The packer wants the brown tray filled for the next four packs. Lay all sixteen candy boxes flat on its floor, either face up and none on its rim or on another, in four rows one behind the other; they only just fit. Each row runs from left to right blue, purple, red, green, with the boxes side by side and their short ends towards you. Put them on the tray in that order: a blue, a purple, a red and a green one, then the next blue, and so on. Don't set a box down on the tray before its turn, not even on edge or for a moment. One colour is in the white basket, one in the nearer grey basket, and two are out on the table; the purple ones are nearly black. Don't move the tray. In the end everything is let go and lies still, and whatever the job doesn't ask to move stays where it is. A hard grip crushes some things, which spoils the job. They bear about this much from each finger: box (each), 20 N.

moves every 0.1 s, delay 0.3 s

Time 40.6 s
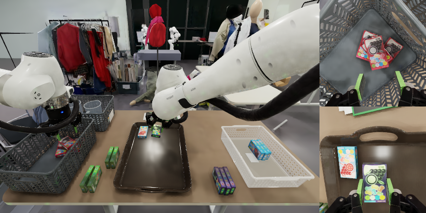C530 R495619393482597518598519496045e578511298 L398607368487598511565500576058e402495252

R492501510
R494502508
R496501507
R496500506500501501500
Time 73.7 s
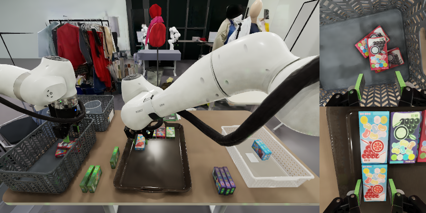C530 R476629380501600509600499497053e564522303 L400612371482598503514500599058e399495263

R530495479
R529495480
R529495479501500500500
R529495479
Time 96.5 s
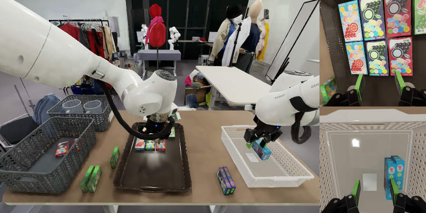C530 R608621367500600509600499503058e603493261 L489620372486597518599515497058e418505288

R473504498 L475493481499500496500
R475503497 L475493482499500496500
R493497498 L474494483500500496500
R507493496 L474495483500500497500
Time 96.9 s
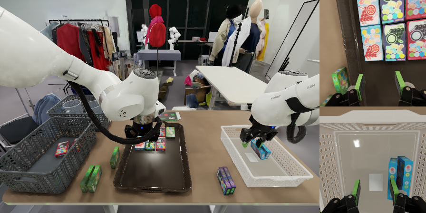C530 R602621367500600509600499503058e602493260 L478617364491598518599510497058e412499276

R516492492 L477495483500500497500
R514492492 L481495487
R511494493 L484496489500500498500
R507497496 L493498494
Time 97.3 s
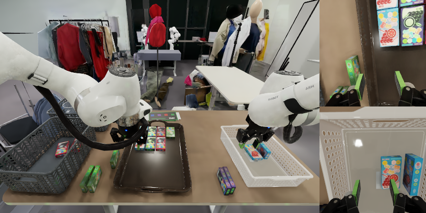C530 R600620365500600509600500503058e602493259 L468614357495598517600506498058e407496263

R506498497 L494499495500500498500
R505497497 L494499495
R507496496 L492498494500500497500
R506497496 L494497495
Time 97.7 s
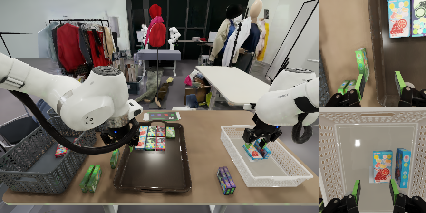C530 R604618363500600509600500503058e602493255 L462613354496598517600504498058e404495255

R505498498 L495498496
R505498498 L495499496500500498500
R505497497 L495498496
R504497497 L495499496
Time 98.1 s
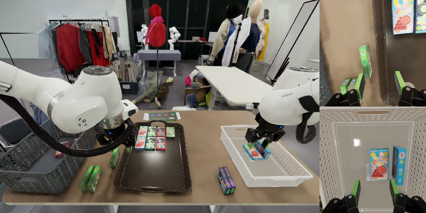C530 R606617362500600509600500503058e603493253 L459612352499598517600502498058e402495252

R502499498 L498499498
hold
hold
hold
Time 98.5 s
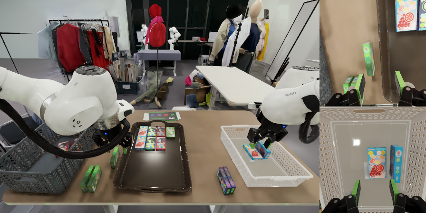C530 R607616361500600509600500503058e603493251 L457612350500598517600500498058e401495249

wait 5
L503506507500500495500
L505511514500500491500
L505518517500500490500
L506519515499499491500
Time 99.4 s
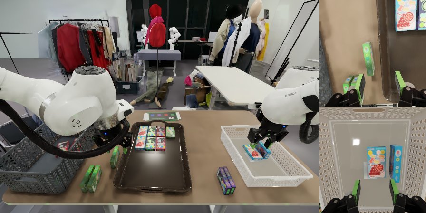C530 R608616361500600509600499503058e603493251 L457612351501598517600499498058e401495250

L505515508500499495500
L501513504
L501508501
L501506501
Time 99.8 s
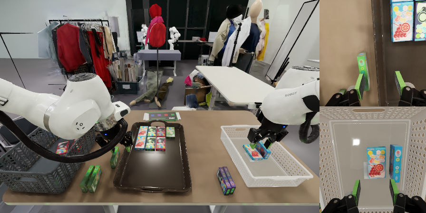C530 R608616361500600509600499503058e603493252 L459618356514598517599486500058e401495257

L501504501
L500504501
L498504501
L496504501
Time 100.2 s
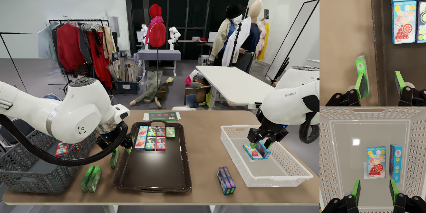C530 R608616361500600509600499503058e603493252 L459621357514597518599486500058e402495259

L487504501
L478504501
L473502500
L476501499
L488497500
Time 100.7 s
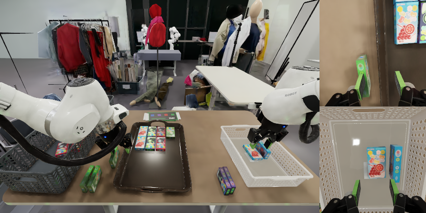C530 R608616361500600509600499503058e603493252 L456621357514597518599486500058e402495259

L491495495499501503500
L493494491499501506500
L492493493500499505500
L492495495500499504500
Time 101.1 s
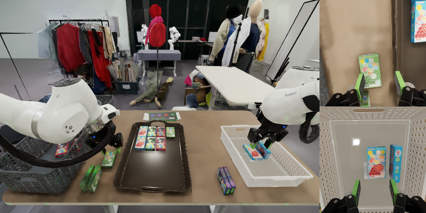C530 R608616361500600509600499503058e603493252 L448621357514597518599486499058e399495255

L493498495500500504500
L494496496500500505500
L495495496500500504500
L494496496500500504500
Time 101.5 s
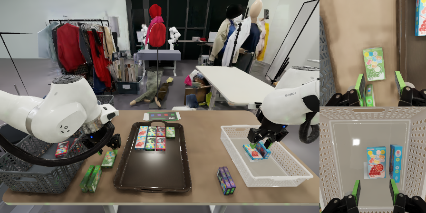C530 R608616361500600509600499503058e603493252 L445619354508598517600492499058e399495251

L493497496500500504500
L495497496500499503500
L497498498
L498499500
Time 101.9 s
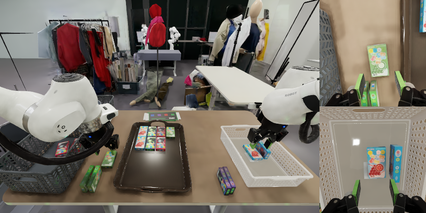C530 R608616361500600509600499503058e603493252 L443617352503598517600497499058e399495248

hold
hold
hold
L499508505500500501506
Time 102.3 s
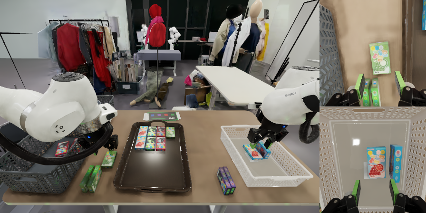C530 R608616361500600509600499503058e603493252 L443616351502598517600498499058e399495247

L500515509500500501506
L501523514500500501505
L501525515
L501521511
L501517506
L501513502
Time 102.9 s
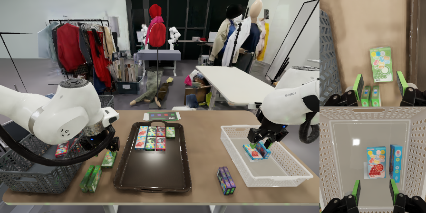C530 R608616361500600509600499503058e603493252 L442623355500599517600500499064e401495254

L500512501
L500508501
L501504501
L501501501500500500481
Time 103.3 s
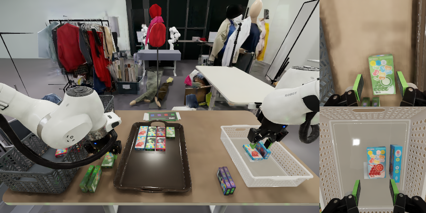C530 R608616361500600509600499503058e603493252 L442629356500599517600500499064e403495261

L501501501500500500481
L500501501500500500483
L500501501500500500493
hold
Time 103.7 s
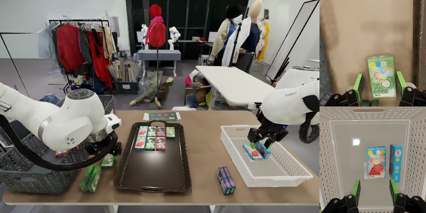C530 R608616361500600509600499503058e603493252 L442631356500599517600500499056e403495263

L500500501
L500489500
L501477500
L509466501500500502500
